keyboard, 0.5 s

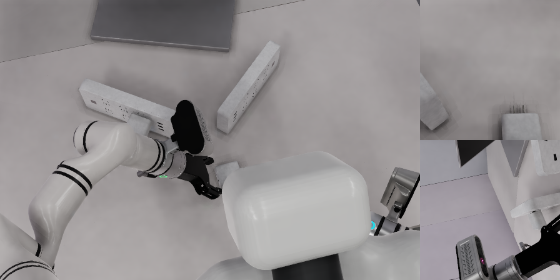R 106 833 300, -85 15 50, 2 97 -25, 61. L 5 985 372, 51 85 14, 28 -1 -96, 62. Camera 1031, 0 91 42, 100 0 0

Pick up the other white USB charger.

L> d42 f23 w16 q1
